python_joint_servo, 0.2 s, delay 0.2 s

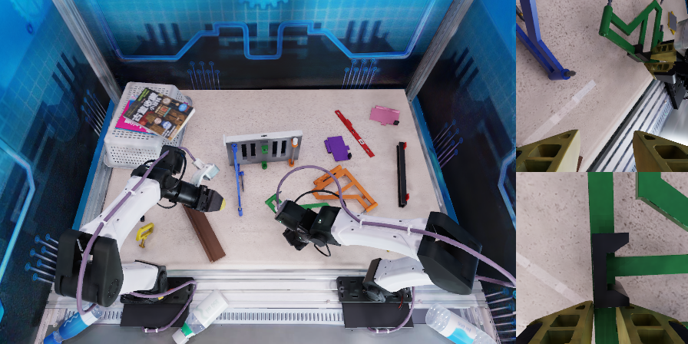R joints 60 78 39 -34 11 20, 156 -93 59, 31 15 -94, 62 -78 7, 14. L joints -13 75 48 -48 47 7, 210 130 149, -1 -75 -67, -44 -60 67, 34. Camera -151 12 970, 49 1 -87, 0 -100 -1
right.servo_j([1.054, 1.357, 0.681, -0.601, 0.199, 0.341])
right.gripper.move(0.014)
left.servo_j([-0.220, 1.309, 0.833, -0.839, 0.815, 0.116])
left.gripper.move(0.034)

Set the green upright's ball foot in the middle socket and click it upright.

right.servo_j([1.211, 1.243, 0.516, -0.298, 0.192, -0.362])
right.gripper.move(0.000)
left.servo_j([-0.213, 1.437, 0.703, -0.719, 1.007, 0.173])
